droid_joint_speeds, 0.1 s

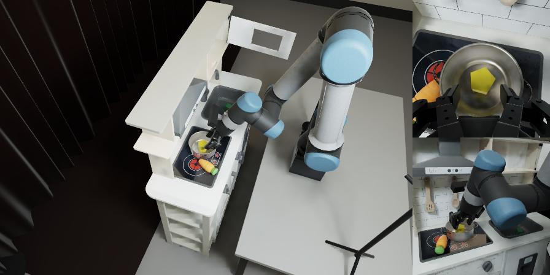R joints -180 -81 148 -187 -84 -11, 425 163 72, 49 11 -87, 22 -98 0, 53. Camera 180 884 1077, 20 -58 -79, -94 -34 1

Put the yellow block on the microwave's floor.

[-0.05, 0.19, -0.06, -0.09, 0.08, -0.17, 0.37]
